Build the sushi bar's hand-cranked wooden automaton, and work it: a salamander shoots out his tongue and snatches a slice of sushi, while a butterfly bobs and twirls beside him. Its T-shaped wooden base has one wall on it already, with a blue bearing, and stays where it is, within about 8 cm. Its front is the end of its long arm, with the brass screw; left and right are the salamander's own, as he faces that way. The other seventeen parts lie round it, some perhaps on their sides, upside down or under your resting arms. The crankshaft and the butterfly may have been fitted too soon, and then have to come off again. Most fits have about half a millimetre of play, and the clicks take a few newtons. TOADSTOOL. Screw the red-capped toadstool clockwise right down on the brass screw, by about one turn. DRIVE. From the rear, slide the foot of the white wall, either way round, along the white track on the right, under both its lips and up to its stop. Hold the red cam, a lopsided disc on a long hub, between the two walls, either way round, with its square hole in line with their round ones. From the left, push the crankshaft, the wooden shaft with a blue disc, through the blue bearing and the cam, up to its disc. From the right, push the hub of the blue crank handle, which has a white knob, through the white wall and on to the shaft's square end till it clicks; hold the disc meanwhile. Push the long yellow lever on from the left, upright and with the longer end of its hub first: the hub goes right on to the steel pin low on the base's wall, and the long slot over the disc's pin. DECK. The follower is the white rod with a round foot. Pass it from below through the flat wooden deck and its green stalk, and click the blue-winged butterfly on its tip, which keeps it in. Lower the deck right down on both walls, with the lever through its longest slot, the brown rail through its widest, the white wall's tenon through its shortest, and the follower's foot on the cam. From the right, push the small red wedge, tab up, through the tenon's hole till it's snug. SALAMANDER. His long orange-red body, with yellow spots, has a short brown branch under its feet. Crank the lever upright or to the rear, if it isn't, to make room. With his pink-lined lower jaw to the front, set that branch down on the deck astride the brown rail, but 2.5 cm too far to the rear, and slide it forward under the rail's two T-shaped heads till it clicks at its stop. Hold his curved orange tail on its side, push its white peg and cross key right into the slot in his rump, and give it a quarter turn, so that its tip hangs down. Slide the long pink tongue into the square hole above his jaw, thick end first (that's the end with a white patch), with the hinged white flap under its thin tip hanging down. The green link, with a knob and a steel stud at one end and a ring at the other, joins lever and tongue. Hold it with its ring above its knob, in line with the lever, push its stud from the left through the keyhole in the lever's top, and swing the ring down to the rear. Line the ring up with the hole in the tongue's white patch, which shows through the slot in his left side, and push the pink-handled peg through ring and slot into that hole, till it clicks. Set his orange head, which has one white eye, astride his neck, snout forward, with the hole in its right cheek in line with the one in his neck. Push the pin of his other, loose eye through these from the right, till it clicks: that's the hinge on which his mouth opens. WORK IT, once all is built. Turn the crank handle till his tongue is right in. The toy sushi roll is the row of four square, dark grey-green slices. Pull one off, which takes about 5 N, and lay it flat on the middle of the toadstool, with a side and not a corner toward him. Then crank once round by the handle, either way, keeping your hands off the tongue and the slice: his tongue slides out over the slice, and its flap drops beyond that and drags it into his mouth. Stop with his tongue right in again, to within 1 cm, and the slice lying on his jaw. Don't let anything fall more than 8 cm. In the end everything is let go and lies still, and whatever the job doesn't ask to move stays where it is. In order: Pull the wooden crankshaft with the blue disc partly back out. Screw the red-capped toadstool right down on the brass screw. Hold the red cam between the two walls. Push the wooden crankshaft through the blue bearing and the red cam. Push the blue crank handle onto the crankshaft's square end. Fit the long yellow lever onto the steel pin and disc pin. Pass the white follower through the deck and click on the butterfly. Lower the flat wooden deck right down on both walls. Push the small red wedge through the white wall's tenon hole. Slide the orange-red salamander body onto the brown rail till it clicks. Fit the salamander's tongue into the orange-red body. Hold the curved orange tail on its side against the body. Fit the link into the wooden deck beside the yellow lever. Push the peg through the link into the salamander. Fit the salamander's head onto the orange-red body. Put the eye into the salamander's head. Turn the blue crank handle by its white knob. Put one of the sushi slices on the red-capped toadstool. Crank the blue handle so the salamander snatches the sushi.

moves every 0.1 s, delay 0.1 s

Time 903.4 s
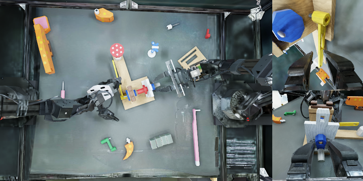C585 R529692262410528465462494592023 L496701272562563546434574487023

L499505500490501499500
L499506500490502499500
L500505500491502499500
L499504500494502501500
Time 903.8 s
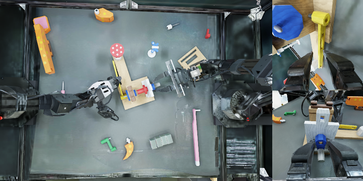C585 R529692262411528465462494592023 L496703272563567538435573478023

L498504498496501503500
L499503499497500503500
L500504499497499503500
L501502502
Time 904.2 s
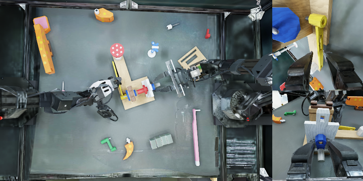C585 R529692262411528465462494592023 L496705271562571534432570478023

L501502503
L502502503
L504500504
L503501504
